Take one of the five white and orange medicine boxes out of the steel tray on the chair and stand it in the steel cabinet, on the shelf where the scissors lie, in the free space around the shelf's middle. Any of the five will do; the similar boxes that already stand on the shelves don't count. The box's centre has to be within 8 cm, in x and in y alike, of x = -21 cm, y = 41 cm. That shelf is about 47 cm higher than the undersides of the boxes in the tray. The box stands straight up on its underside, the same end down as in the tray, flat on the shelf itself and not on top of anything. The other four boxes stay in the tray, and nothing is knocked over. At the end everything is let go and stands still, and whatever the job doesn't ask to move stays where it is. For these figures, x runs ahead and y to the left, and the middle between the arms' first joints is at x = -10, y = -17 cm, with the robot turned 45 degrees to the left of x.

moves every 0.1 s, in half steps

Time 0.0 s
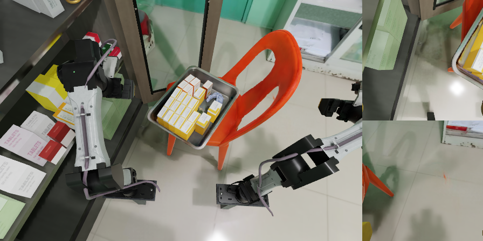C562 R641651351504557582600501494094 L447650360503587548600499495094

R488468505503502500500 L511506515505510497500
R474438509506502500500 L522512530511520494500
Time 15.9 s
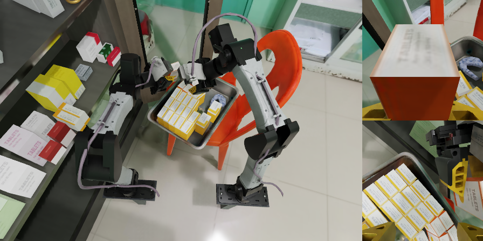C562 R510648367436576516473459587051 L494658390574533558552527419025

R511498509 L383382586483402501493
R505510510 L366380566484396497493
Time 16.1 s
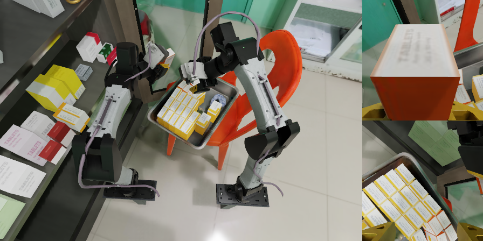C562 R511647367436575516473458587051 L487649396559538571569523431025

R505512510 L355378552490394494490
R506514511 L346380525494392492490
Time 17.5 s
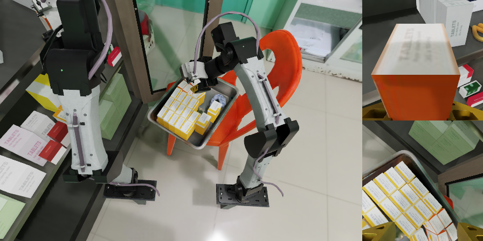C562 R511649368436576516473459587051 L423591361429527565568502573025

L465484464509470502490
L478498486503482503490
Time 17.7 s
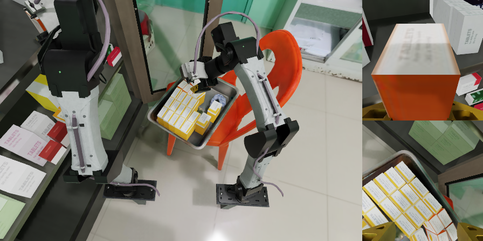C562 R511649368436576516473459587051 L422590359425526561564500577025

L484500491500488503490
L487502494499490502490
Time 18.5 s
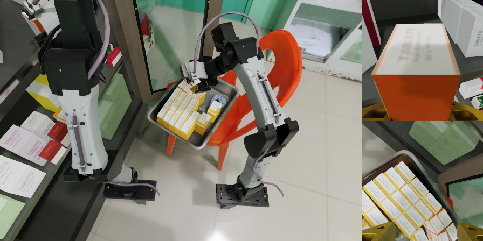C562 R511649368436576516473459587051 L420590358422525558560501580025

hold
hold
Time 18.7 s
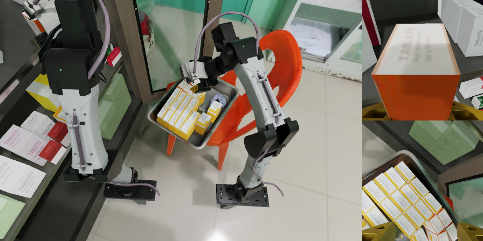C562 R511649368436576516473459587051 L420590358422525557560501580025

hold
L477502517
L454504534
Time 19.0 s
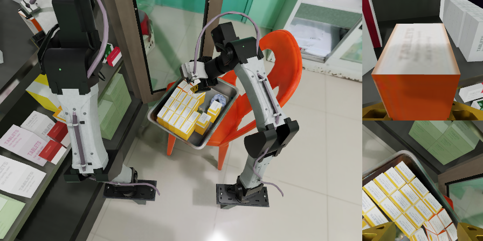C562 R511649368436576516473459587051 L417590359420523556557498582025

L428514559
L415522583490510502490
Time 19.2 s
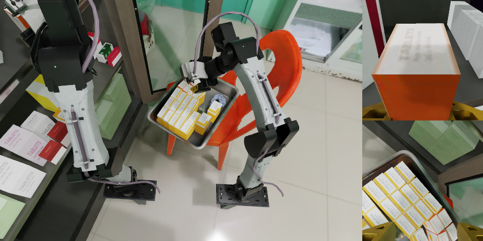C562 R511649368436576516473459587051 L409588361418521553554495584025

L416538597486514501490
L425552602482518500490
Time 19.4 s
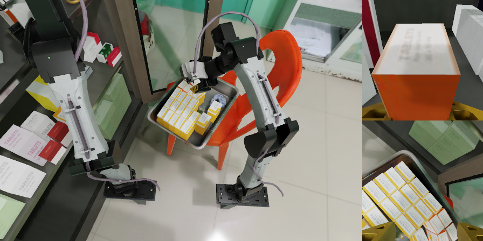C562 R511649368436576516473459587051 L400590367418521552553496585025

L449554580484520500490
L470550559489518501490
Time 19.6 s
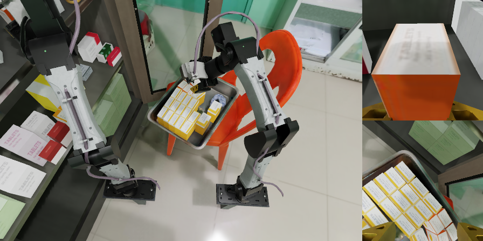C562 R511649368436576516473459587051 L395595373419523554555498584025

L490540536490516499490
L504528517493512499490
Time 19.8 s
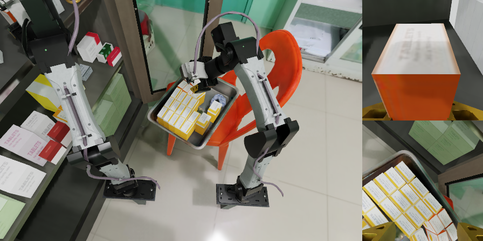C562 R511649368436576516473459587051 L393598376420524555556499583025

L509514505494510500490
L509514505494508500490
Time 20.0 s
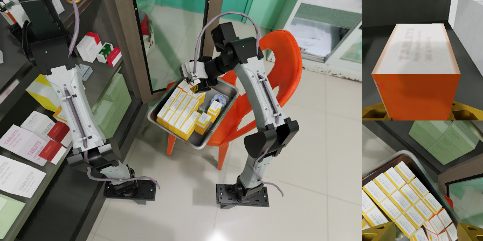C562 R511649368436576516473459587051 L393598375420523555556498583025

L506514508493508499527
L506514508493508499527
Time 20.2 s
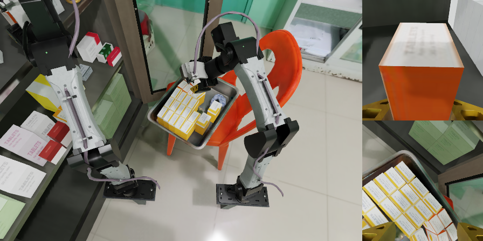C562 R511649368436576516473459587051 L394598375420523555557498582042

L506514508493508499517
L506512508493506499500
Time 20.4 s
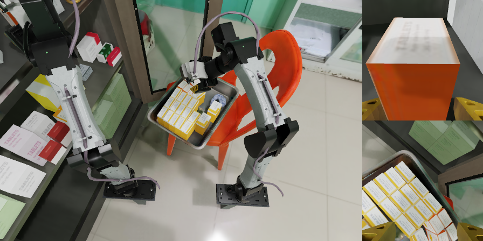C562 R511649368436576516473459587051 L394599376421524556557499582050

L505506504494506500500
L503500503
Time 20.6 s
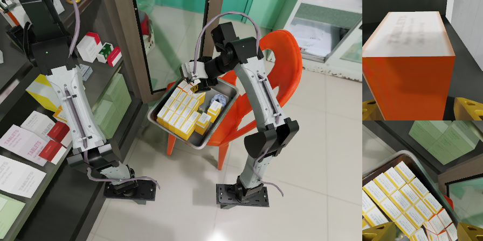C562 R511649368436576516473459587051 L394600376421525556558500581051

L519492490
L535486478
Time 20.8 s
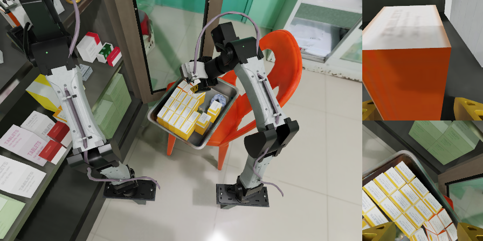C562 R511649368436576516473459587051 L395601376422527557559502580051

L561470457
L581456440506498502500
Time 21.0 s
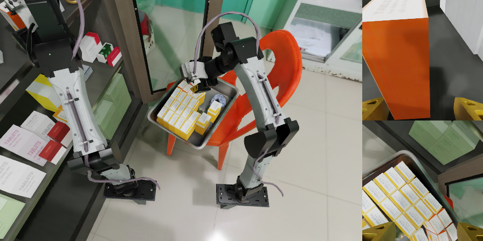C562 R511649368436576516473459587051 L400601374424529558562505579051

L591442423511494502500
L592432413516490503500
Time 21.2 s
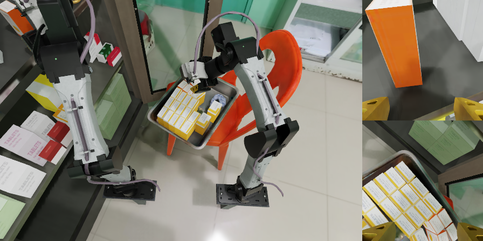C562 R511649368436576516473459587051 L410599369425530560564506577051

L575436417519488503500
L557442425519486503500
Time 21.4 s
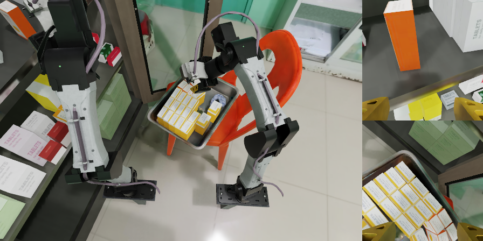C562 R511649368436576516473459587051 L416595364426529561565506576051

L526460449516484500500
L505472473514484499500
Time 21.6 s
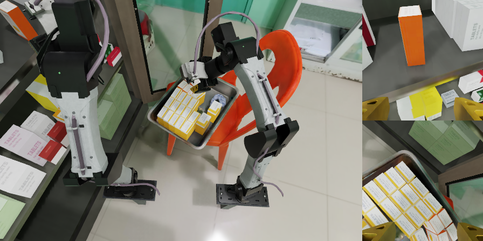C562 R512649368436576516473460587051 L420591358425526560563504577051

L495486493511486499500
L496496505507490498500
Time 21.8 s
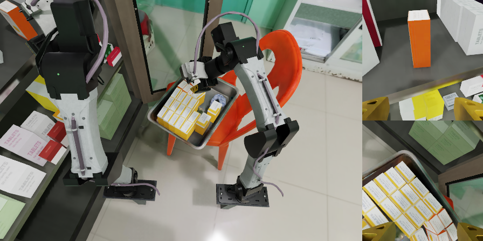C562 R512649368436576516473460587051 L419590357423525559561503579051

L499498507506494500500
L499498507504494498500
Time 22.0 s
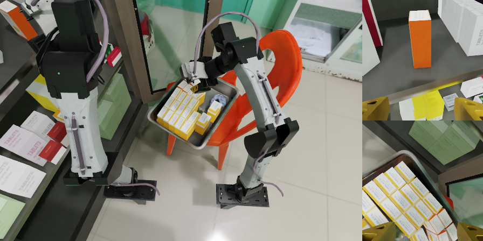C562 R512649368436576516473460587051 L419590357422525558560502580051

L500498506
L500498503
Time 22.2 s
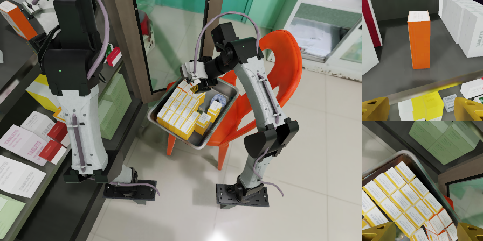C562 R512649368436576516473460587051 L419590358422525557559502581051

L501498498
L500496494
